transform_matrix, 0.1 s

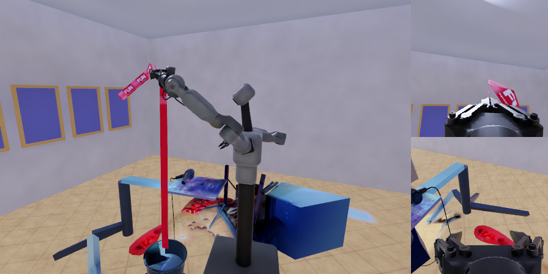R 297 -464 191, 77 29 -57, 35 -94 1, 89. L 529 446 861, 77 -54 34, -58 -82 0, 2. Camera -98 1584 738, 25 -95 -21, -97 -26 0
right matrix: 0.535 0.354 0.767 0.297 0.209 -0.935 0.286 -0.464 0.818 0.007 -0.574 0.191; gripper: 0.089
left matrix: -0.278 -0.577 0.768 0.529 0.199 -0.817 -0.541 0.446 0.940 0.002 0.342 0.861; gripper: 0.002

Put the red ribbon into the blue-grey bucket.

left matrix: -0.280 -0.575 0.768 0.531 0.199 -0.818 -0.540 0.445 0.939 0.001 0.344 0.854; gripper: 0.000
